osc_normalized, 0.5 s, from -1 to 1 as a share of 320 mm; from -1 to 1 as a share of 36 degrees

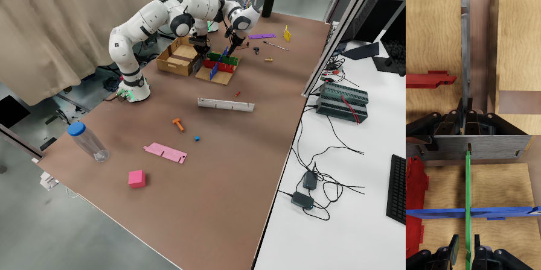R 383 67 87, -40 -4 -92, -10 100 0, 26. L 203 -20 73, 0 0 -100, -100 -10 0, 7. Camera 852 -1152 858, -30 50 -81, 88 48 -2

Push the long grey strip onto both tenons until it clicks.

[-0.008, 0.001, -0.014, 0.000, 0.000, 0.000, 0.40, -0.003, -0.002, 0.000, 0.000, 0.000, 0.000, 1.00]
